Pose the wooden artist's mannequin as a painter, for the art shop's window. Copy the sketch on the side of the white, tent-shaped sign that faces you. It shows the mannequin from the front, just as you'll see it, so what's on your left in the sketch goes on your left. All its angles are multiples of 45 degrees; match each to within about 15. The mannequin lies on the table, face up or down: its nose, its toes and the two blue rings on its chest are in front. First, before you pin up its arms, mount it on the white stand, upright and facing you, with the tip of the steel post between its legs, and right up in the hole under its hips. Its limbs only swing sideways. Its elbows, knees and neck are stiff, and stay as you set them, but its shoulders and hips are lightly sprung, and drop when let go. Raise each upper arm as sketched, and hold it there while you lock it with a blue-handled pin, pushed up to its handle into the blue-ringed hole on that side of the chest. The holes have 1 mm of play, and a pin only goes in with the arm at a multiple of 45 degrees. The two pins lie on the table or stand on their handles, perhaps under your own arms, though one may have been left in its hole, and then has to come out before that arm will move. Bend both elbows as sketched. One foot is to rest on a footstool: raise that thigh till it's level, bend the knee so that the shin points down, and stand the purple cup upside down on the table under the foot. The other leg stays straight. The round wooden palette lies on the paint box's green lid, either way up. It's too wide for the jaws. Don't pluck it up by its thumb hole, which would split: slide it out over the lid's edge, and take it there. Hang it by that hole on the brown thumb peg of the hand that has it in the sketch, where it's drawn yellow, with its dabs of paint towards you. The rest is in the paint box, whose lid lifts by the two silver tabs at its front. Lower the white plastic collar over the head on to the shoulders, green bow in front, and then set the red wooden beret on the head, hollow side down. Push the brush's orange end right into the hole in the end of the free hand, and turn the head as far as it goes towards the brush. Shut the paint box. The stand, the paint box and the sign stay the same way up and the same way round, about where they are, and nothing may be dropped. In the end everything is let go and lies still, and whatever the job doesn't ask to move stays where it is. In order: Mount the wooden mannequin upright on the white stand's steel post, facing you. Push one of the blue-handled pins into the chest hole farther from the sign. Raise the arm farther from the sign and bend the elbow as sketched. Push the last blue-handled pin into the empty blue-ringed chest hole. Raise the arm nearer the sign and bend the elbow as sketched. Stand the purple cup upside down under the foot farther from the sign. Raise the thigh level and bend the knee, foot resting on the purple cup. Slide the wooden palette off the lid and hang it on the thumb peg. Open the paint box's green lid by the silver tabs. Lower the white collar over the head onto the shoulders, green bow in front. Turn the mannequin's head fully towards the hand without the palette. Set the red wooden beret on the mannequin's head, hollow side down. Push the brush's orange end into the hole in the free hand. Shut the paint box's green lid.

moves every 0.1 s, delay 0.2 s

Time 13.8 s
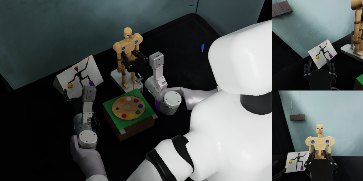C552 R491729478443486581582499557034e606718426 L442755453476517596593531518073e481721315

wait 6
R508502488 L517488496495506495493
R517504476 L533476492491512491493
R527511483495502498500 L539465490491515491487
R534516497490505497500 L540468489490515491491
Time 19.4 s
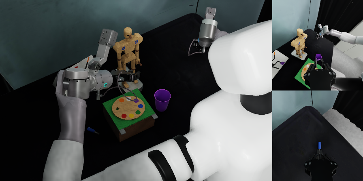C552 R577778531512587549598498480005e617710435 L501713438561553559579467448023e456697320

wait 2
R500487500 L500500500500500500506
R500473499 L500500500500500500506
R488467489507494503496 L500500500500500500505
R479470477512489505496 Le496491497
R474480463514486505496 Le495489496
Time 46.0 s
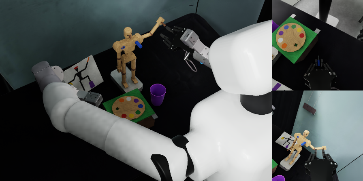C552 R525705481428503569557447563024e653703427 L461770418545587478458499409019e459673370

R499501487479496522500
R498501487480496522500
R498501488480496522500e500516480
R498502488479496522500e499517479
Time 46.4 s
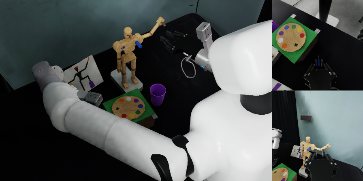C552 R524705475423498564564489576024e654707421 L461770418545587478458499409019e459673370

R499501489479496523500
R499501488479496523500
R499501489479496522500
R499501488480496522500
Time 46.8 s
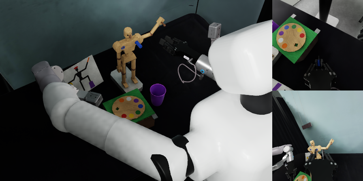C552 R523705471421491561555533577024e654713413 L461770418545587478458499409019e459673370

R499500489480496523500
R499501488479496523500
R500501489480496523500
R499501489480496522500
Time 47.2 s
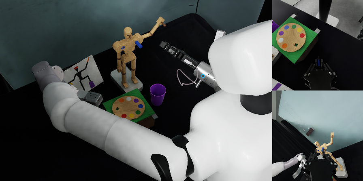C552 R523706466421482559533569564024e652719406 L461770418545587478458499409019e459673370

R499501490479497522500
R500499494488498513500
R501500498497500504500
hold
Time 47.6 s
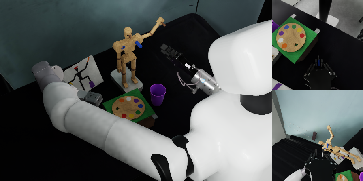C552 R523706461424476561505590543024e649723398 L461770418545587478458499409019e459673370

hold
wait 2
L504506498
L507511497
L507512496
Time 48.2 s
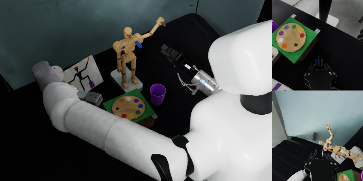C552 R523706461425475561503591541024e648724397 L461770418545587478458499409019e459673370

L505510496
L505508497500501500500
L504507498
L504507498
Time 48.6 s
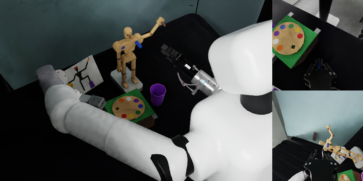C552 R523706461425475561503591541024e648724397 L464774417545587478458499409019e459674370

L504508498
L504506498
L502504499
hold
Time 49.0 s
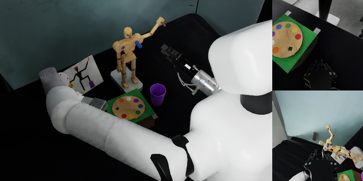C552 R523706461425475561503591541024e648724397 L465777417545587478457499410019e460675370

L500501500500499500481
L500501500500500500481
L500501500500500500491
hold
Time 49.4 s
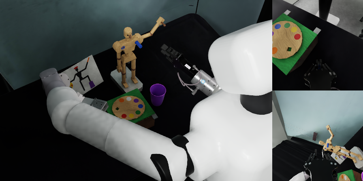C552 R523706461425475561503591541024e648724397 L465777417545587478458499409007e460675370

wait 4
R500500500500500500505 L501487500
R500500500500500500505 L501473500500499500496
L505459508503491496496
L510454514504484492496
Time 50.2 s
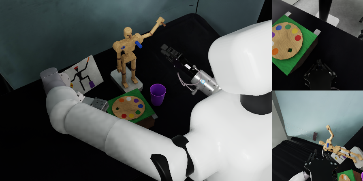C552 R523706461425475561503591541027e648724397 L466775416545587478458498409005e458673368

L514451518504479490496
L517450520505476489496
L518449521506475489496
L518448521505475489496
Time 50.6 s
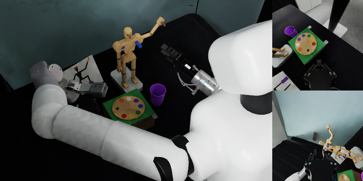C552 R523706461425475561503591541029e648724397 L471757422558581495483506402005e452663359

L520450522505475488496
L520452522504474488496
L520457521503474489496
L521461521502474489496
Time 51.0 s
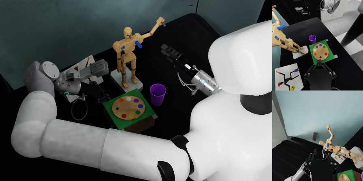C552 R523706461425475561503591541029e648724397 L479738432567570524524511403005e447656343

L523466521501474489496
L523468521500474489496
L524471521499475489496
L523473521499475489496
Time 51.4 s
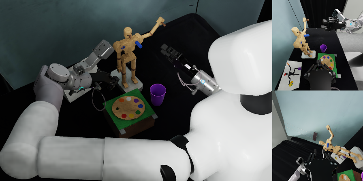C552 R523706461425475561503591541029e648724397 L487723442562559552562504422005e446654331

L524475521499475489496e499509494
L525477521498475489496e499510502
L526480520497475488496
L527482521497475489496
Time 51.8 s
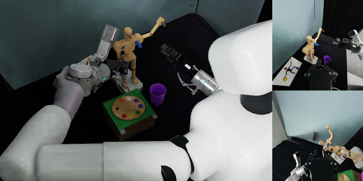C552 R523706461425475561503591541029e648724397 L494713452545552573588490453005e446656328

L528483522497476489496
L529483522497476489496
L527484522497476489496
L529485522497476488496
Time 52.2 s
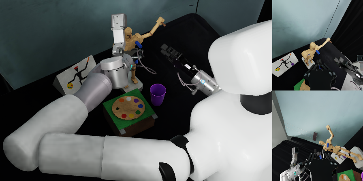C552 R523706461425475561503591541029e648724397 L501707462521551584596473492005e447657339

L528486523497476488496e522513561
L528486524497476488496e529514562
L520491515498486492496
L511494506500498498496
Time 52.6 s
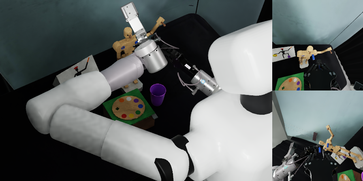C552 R523706461425475561503591541029e648724397 L509702470497554584586458530005e452659360

L500498501
L499498501
L500498501
L500498501
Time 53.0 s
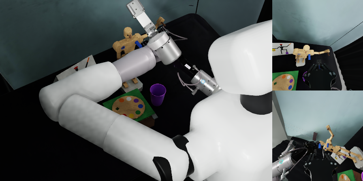C552 R523706461425475561503591541029e648724397 L513701473493555583581455537005e457660368

L500498501
L500498501
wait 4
R497499506498500499500
R494497511497500498500
R491493511
R490493508
R491496507
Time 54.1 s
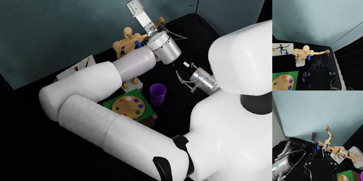C552 R521706464425478562505592539029e647724398 L513701473493555583581455537005e457660368

R492498506
R493498504
R494499504
R493498504
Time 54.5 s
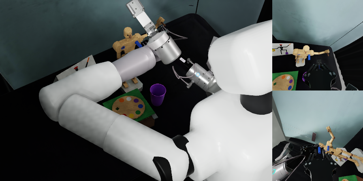C552 R519704467425477562505592539029e643725400 L513701473493555583581455537005e457660368

R493498504
R495499502
R497500500
R498500499
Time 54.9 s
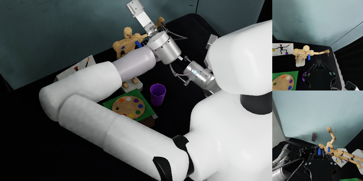C552 R517703468425477562505592539029e641726402 L513701473493555583581455537005e457660368

R498500499500499500477
R498500499500499500477
R499500500500500500487
R499500500500500500495
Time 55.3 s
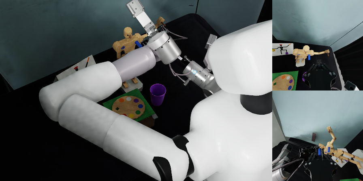C552 R516703469425477562505592539016e641726402 L513701473493555583581455537005e457660368

R499500500500500500495
R500500500500500500495
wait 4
L500500499500500500514
L500500499500500500514
L500500500500500500511
hold
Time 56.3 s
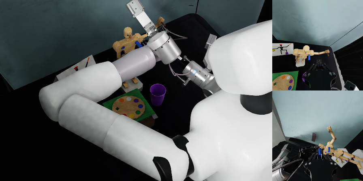C552 R516703469425477562505592539012e641726402 L513700473493555583581455536010e457660368

hold
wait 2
L501493489
L502486478
L502488485
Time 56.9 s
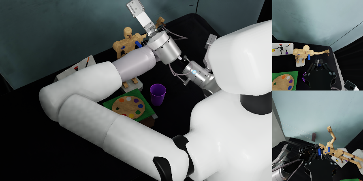C552 R516703469425477562505592539012e641726402 L513700472493555583581455537017e457660368

L501495496
hold
hold
R490505490495498490490 L479498500503499501500
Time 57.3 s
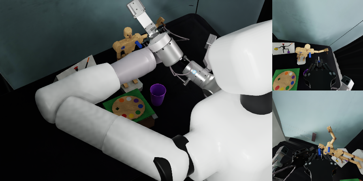C552 R516703469425477562505592539012e640726402 L514697468493555583581455536017e455659365

R480511481491497481490 L458497501505498502500
R476504476491496480490 L448508498504496504500
R475504476490496479490 L451517495504496507500
R484497485495497489490 L460531490502496509500e492518476
R493491495 L466540486500496510500e495520482
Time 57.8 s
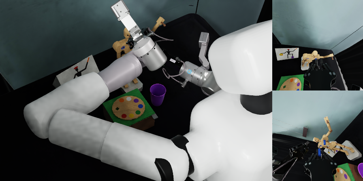C552 R509710462421509561530592526012e637726407 L498696468488548587583456536017e451660356

R499498500 L475549484498495510500
L479550485499495511500
L489554488500493510500
L495557490501491510500
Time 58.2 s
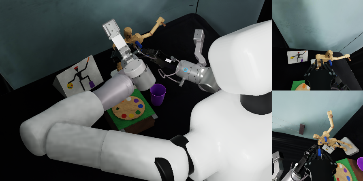C552 R506709459420514559534591524012e633726409 L484710464475542587586468540017e449667351

L510557496503491508505
L516556500504489507505
L525553504506488506505e549601500
L530550507508488505500e574634464
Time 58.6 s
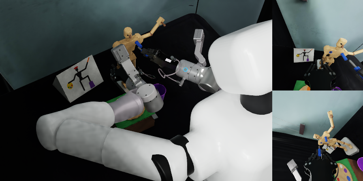C552 R506709459420514559534591524012e633726410 L482729462457532584583478551019e456681358

L513544496503488500500e558597464
L502538489498491498500e536550476
L500518493498497497500
hold
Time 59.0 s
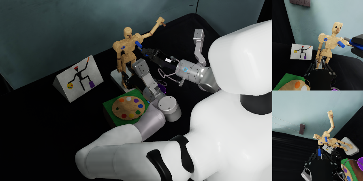C552 R506709459420514559534591525012e633726410 L490742464446521581578478558022e473711356

hold
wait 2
L498501501500504500500
L495502502500509499500
L491502505500506500500
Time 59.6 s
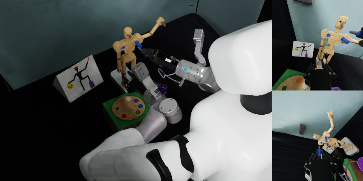C552 R506709459420514559534591525012e633726410 L490744464446523581578477558022e475714353

L491502508e504507493
L495502509e510511495
L495505505
L496502505
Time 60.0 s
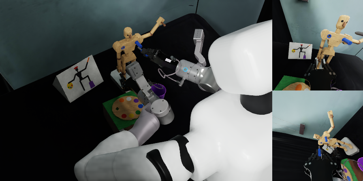C552 R506709459420514559534591525012e633726410 L488745467452522585582477552022e473714350

L497501506
L497501507e507506500
L496501507e508507499
L497503503
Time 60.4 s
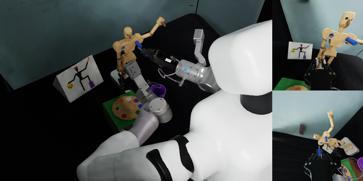C552 R506709459420514559534591525012e633726410 L486746469452523585582477553022e474715350

hold
hold
L501500500500500500485
L501500500500500500485
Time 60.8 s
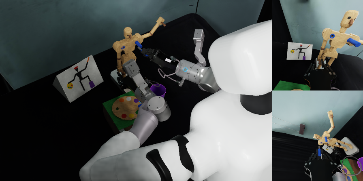C552 R506709459420514559534591525012e633726410 L485746470452523585582476553022e476716349

L500500500500500500491
hold
hold
hold
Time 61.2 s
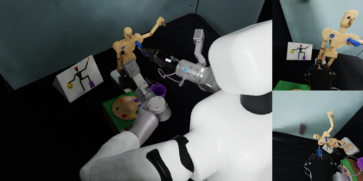C552 R506709459420514559534591525012e632726409 L485746470452523585582476553009e475716349

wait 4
R489509501498503505490 L489499494498500504500
R477519502495506509490 L478497487496500507500
R483519499495503505490 L483497490497499505500
R485514502496502504490 L484495491497499506500
R482513507497504506490 L481492488495500507500e492497484
R486511504497503504490 L485493491497500505500e496500485
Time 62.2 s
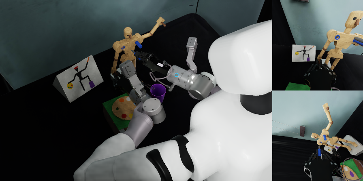C552 R499713460422509562527594519012e626729405 L479745466450523583583485554009e472715346

R492505504 L487493492498500504500
R495500508 L488492492497500505500
R496500508 L486490493498500505500
R497500506 L490492495499500503500
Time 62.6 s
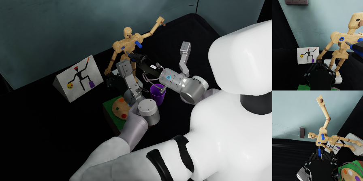C552 R495717462424508564523596516012e621730403 L474743463448523582584494554009e469714341

R499500503 L492493496499500503500e500502491
R500500502 L494494496498500502500e502504492
L495495496499500501500
L495495497499500502500
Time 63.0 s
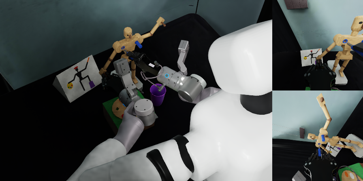C552 R493717464424508564523596516012e619730404 L470740461447523582584500554009e467712338

L495495497
L494494497499499502500
L495495498e502503495
L498497499e503504496
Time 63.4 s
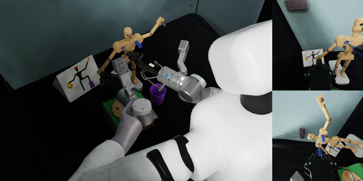C552 R493717464424508564523596516012e619730404 L468738460447523582584503554009e467712337

hold
hold
hold
R498500502500503500490 L501501500501500499500
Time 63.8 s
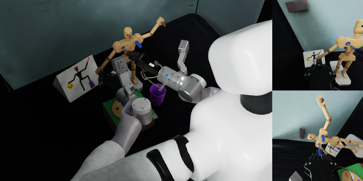C552 R493717464424508564523596516012e619730404 L467737459446523581584504555009e467713336

R497500503500506500490 L502502501501500498500
R495500502500506500490 L501502501
R494501502500505500490
R495501503
R496501503 Le505506496
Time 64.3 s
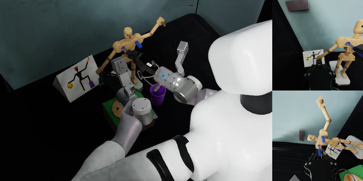C552 R492716466429507570524596515012e615731403 L467737459446523581584502555009e468713336

R497500505e499497510 Le506507495
R497500506e499496511
R498500504
R498500504
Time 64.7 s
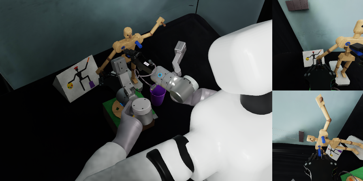C552 R491717467430508571524596513012e613730404 L467737459446523581584502555009e469714335

R497500505
R497500505
R497500506 Le506506496
R497500506e499496509 Le506506495
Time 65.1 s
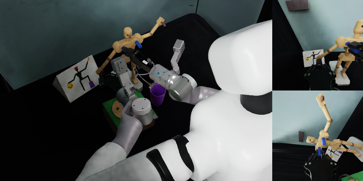C552 R490717469430507571524596514012e612730407 L467737459446523581584502555009e469714335

R497500505e499496510
R499500503
R500500500
R500500500 L500500500
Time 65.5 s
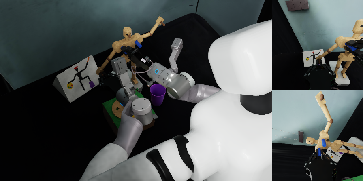C552 R488717471430508571524596514012e611729409 L467737459446523581584502555009e470716334

hold
hold
hold
hold
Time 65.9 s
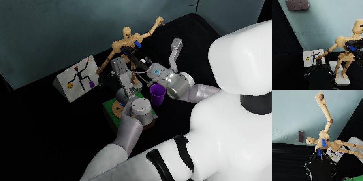C552 R488717471430508571524596514012e611729409 L467738459446523581584502555009e471716334

R500500500500500500514
R500500500500500500511
R500500500500500500508
hold
hold
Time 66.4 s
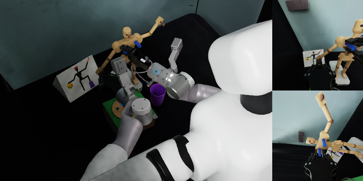C552 R488717471430507571524596514022e611729409 L467738459446523581584502555009e471716334

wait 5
R510501492 L500500500500500500491
R519501484 L500500500500500500491
R524513489501498498500 L498497499497500505492
R525524498502497496500 L496495498494500510492
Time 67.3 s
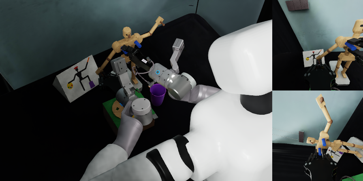C552 R490716469430507571524596514022e613729408 L467738459446523581584502555009e471716334

R522526503503498496500 L496495498494500510492
R522524504503498497500 L496495498494500510492e502502499
R522526504503498496500 L496495497493501511492e503503498
R522526505502498496500 L497496498494501509492
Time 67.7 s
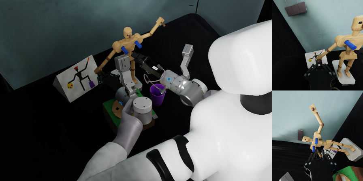C552 R499724467428507569527595518022e624729407 L466736459443522579582517554009e470715335

R512515503501499497500 L499498499497500505492
R506506502 L498495498495500509492
L497492498491500514492
L496491498490501516492e502501502
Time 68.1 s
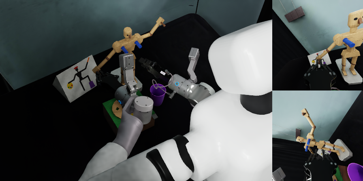C552 R505731469427508567530593521022e631728406 L464734458441520578580531552009e470715334

L497490499491501516492e503503500
L499491499491500514492
L499490499491501514492
L500493500495501509492
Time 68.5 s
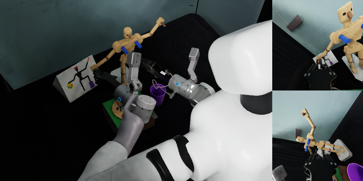C552 R505731469427508567530593521022e631728406 L463730457437517576570555545009e470715335

L501493501496501508492e504504500
L501492501495501510492e506505500
L501493500495500509492
L501492501494500509492
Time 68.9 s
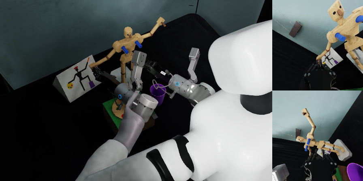C552 R505731469427509567530593521022e631728406 L462727457435514575560570539009e470715336

L502491502494501510492
L502492502496501508492
L502496502499501504492e502502501
L502498501e503503499
